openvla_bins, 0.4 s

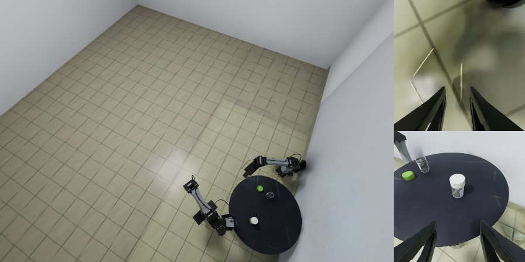R 279 682 1368, 89 18 42, 5 88 -47, 60. L 940 458 2045, 37 17 92, 58 73 -37, 34. Camera 2056, 0 -47 -88

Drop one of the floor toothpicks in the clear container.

128 128 128 128 128 128 157 127 131 135 128 128 128 86
